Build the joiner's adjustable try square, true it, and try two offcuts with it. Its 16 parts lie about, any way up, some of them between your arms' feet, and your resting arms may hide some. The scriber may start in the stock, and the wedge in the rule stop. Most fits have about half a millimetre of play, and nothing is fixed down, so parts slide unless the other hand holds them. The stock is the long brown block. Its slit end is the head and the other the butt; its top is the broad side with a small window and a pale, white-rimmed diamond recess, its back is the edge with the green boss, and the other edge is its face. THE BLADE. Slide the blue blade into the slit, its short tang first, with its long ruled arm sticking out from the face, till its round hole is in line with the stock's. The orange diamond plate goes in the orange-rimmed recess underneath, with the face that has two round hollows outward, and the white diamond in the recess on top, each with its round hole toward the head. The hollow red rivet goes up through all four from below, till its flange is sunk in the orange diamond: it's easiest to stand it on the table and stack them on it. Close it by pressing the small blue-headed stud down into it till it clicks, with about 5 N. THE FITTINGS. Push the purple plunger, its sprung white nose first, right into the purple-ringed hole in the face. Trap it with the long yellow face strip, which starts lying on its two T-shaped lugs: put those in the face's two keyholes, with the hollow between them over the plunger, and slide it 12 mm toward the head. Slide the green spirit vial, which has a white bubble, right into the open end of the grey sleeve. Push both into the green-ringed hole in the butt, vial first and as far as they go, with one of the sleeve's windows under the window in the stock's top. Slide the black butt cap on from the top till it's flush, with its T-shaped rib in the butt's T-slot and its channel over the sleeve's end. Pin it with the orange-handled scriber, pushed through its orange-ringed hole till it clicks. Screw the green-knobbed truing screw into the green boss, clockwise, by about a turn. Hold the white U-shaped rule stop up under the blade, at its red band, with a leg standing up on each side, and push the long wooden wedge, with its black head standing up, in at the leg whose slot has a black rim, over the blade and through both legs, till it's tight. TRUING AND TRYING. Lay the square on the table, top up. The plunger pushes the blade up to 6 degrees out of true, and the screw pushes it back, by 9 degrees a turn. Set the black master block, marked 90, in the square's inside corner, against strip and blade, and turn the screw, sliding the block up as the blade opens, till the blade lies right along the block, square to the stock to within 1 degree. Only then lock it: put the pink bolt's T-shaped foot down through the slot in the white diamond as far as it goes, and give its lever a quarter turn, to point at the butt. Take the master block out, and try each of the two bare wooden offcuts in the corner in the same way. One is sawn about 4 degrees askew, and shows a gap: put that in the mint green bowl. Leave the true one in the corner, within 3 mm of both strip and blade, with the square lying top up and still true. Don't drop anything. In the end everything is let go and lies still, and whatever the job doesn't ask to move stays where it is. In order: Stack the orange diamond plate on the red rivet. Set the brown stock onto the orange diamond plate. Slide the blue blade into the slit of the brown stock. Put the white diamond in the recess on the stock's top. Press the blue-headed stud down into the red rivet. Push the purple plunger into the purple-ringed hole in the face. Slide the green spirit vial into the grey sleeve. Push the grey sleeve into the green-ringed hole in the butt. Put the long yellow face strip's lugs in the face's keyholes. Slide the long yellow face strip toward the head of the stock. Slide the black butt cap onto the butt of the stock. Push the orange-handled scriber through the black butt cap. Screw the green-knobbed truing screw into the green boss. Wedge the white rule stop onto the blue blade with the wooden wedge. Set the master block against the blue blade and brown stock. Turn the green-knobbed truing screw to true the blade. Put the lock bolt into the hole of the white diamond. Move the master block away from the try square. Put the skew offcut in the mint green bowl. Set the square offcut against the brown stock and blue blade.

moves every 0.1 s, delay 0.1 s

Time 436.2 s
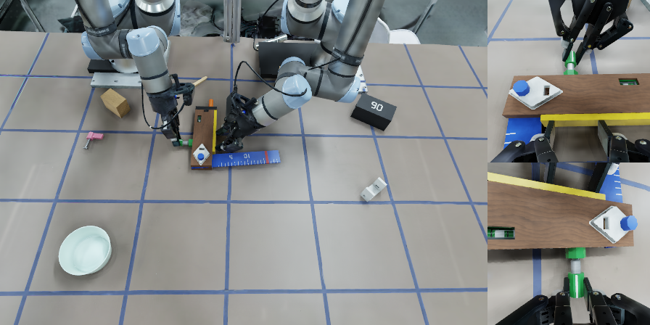C560 R456697382518591463501462408019 L486697383433575500499500600056

hold
hold
hold
hold
